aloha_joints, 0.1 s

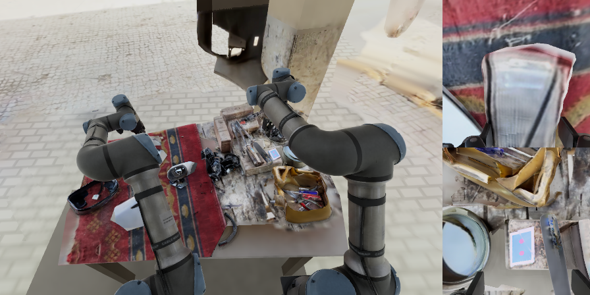R joints -79 -127 -65 -93 89 -183, 680 -284 198, -26 -6 -96, -23 97 0, 88. L joints -67 -149 -52 -71 82 -73, 824 441 33, 2 -14 -99, 99 10 1, 70. Camera -73 33 1000, 65 -3 -76, -5 -100 0
[-1.169, -2.609, -0.903, -1.237, 1.439, -1.274, 0.80, -1.381, -2.222, -1.131, -1.622, 1.557, -3.187, 1.00]

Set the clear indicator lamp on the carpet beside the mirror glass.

[-1.166, -2.620, -0.895, -1.245, 1.433, -1.271, 1.00, -1.381, -2.222, -1.131, -1.623, 1.557, -3.187, 1.00]
